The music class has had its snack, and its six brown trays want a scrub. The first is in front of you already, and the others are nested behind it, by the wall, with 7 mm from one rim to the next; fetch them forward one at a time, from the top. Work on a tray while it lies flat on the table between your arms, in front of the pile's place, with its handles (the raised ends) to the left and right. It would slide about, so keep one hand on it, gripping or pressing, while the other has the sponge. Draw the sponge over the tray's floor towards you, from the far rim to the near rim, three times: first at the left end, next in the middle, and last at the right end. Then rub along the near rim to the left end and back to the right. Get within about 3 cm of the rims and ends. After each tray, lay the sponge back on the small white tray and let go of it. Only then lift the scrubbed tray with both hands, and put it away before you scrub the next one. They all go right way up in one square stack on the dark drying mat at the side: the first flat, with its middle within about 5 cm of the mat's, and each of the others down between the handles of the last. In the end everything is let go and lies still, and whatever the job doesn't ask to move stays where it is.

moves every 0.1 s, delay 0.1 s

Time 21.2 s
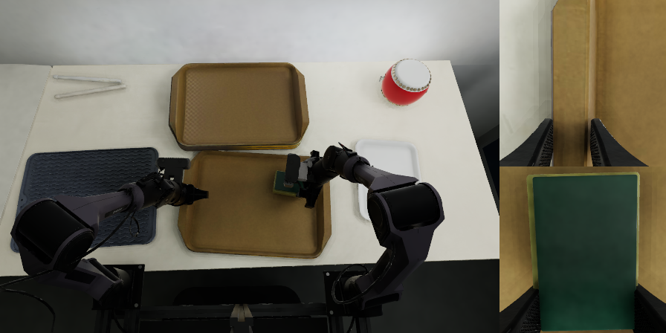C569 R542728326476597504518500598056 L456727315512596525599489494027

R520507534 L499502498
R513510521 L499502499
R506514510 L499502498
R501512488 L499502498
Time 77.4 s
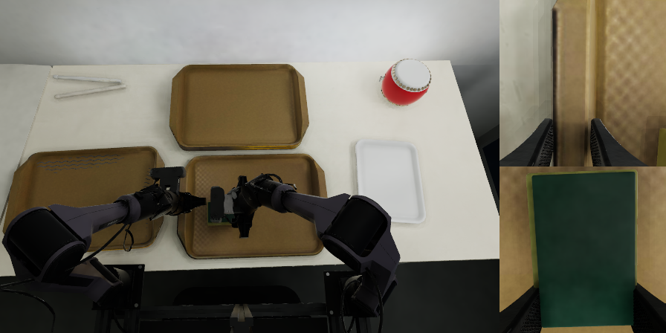C569 R494724306475597501497498600056 L454727309510596527599489503027

R523507530497500498490 L500502499
R523509531497500498490 L500502499
R522509530497500498490 L500502499
R522509531497501498490 L500502499
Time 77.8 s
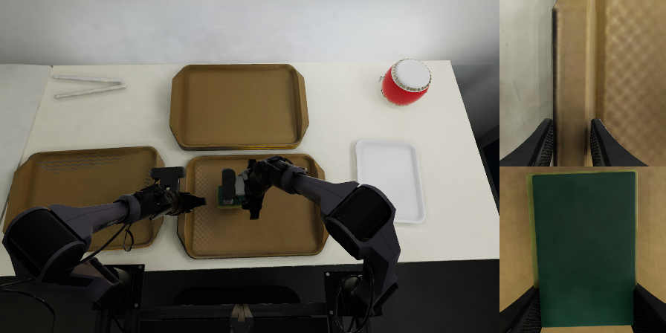C569 R500725318475597501497498600056 L454727309510596527599489503027

R523510531497501498490 L500502499
R522510529497501499490 L500502499
R523511530496500499490 L500502499
R523512531496500499490 L500502499
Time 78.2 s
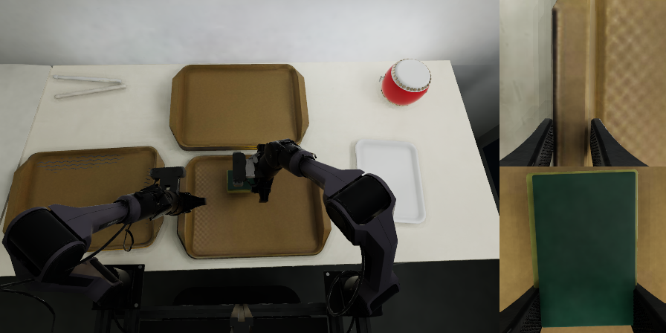C569 R507726330475597502497497600056 L454727309510596527599489503027

R521512529496500499490 L500502499
R515516516496500499490 L500502499
R508519504496500499490 L500502499
R506517481496500499490 L500502499
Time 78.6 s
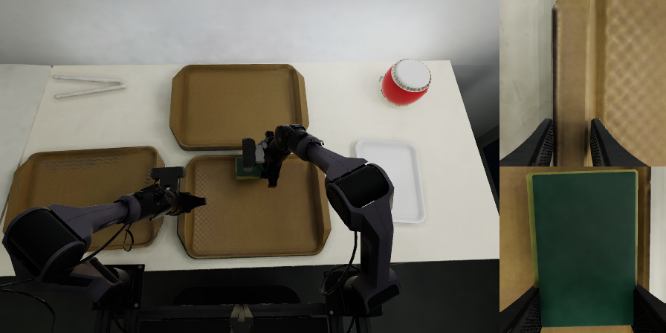C569 R512729338476597501497498600056 L454727309510596527599489503027

R505512465496501499490 L500502499
R505509457497501499490 L500502499
R504508452496501499490 L500502499
R505508449496501499490 L500502499
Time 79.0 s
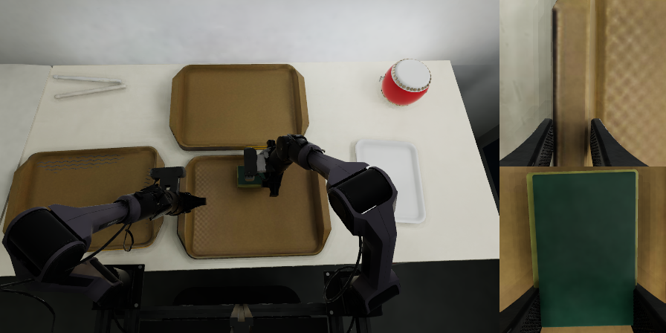C569 R513730329476597502497497600056 L454727309510596527599489503027

R506508450496501499490 L500502499
R507508450496501499490 L500502499
R507508450496501499490 L500502499
R507508451496501499490 L500502499
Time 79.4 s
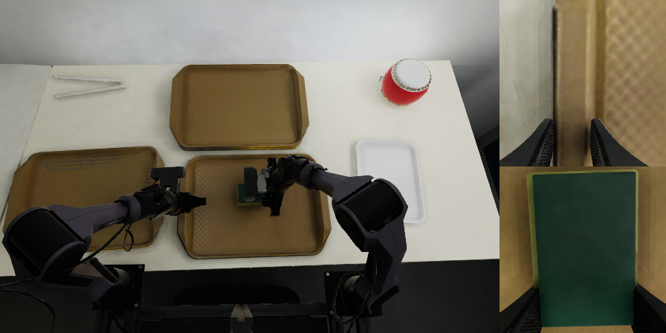C569 R513730315475597502497498600056 L454727309510596527599489503027

R507508450496501499490 L500502499
R508508449496501499490 L500502499
R508508450496501498490 L500502499
R509507451496501498490 L500502499
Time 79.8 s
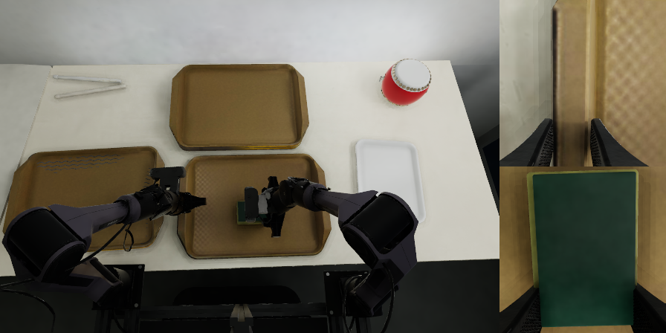C569 R513730301475597502497497600056 L454727309510596527599489503027

R509507455496501498490 L500502499
R509507459496502498490 L500502499
R509507465496502498490 L500502499
R509507473496502498490 L500502499
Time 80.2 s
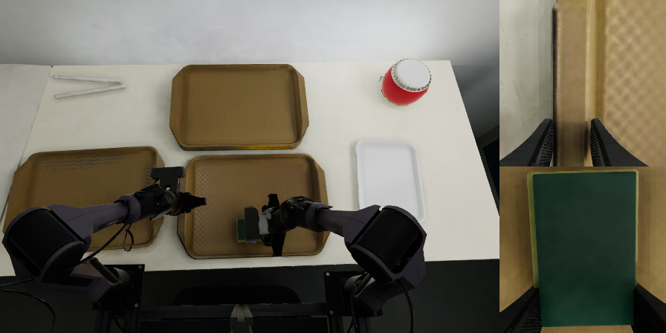C569 R513730290474597501496498600056 L454727309510596527599489503027

R509503482496502497490 L500502499
R508499488496502497490 L500502499
R508490491496502497490 L500502499
R507483492497501498490 L500502499
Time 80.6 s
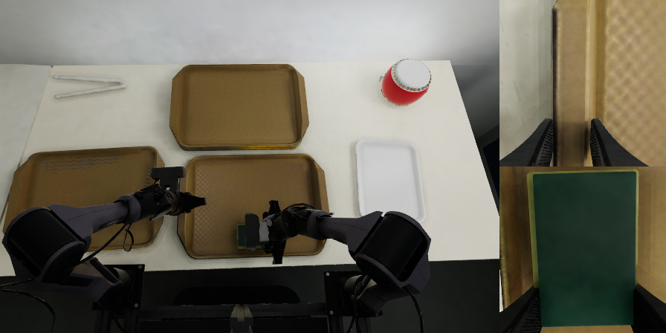C569 R514729287475597501497499600056 L454727309510596527599489503027

R506487493497501498490 L500502499
R505494495497501498490 L500502499
R504500496498500498490 L500502499
R504502496 L500502499
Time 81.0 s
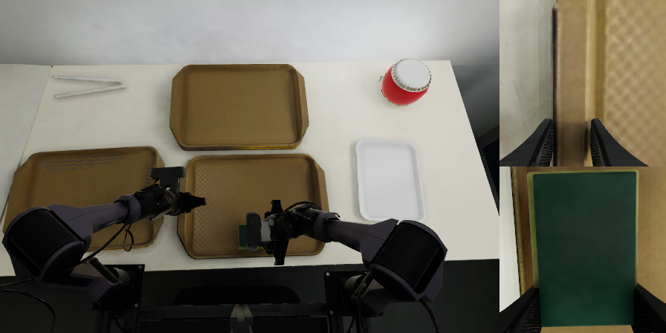C569 R514725286475597500498500600056 L454727309510596527599489503027

R503502496 L500502499
R503502496 L500502499
R503502497 L500502499
R503502497 L500502499
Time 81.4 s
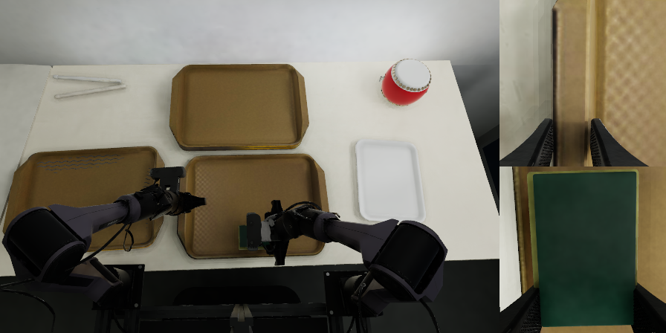C569 R514725286475597499498500600056 L454727309510596527599489503027

R502502498 L500502499
R502502499 L500502499
R502502499 L500502499
R502501499 L500502499
R502501499 L500502499
R501501499 L500502499
L500502499
L500502499
R508502513499502500490 L500502499
R515503526 L500502499
R517503531500502500490 L500502499
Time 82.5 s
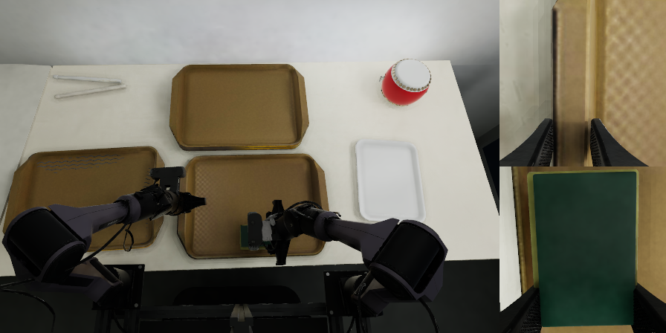C569 R518726288477597498499502600056 L454727309510596527599489503027

R514502535501502501490 L500502499
R514500539501503501490 L500502499
R513500537 L500502499
R514499538501502501490 L500502499
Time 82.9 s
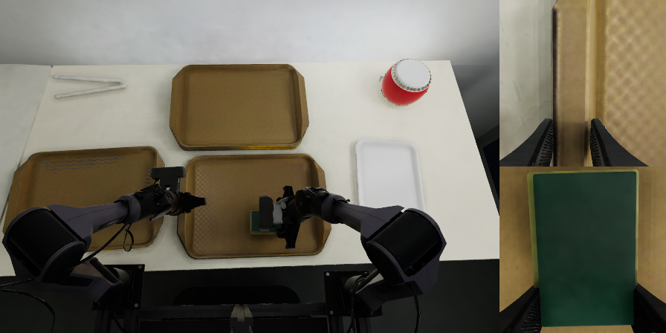C569 R524727299477597499503501600056 L454727309510596527599489503027

R515499539501502501490 L500502499
R514498536 L500502499
R515499537501501500490 L500502499
R517500539501501500490 L500502499
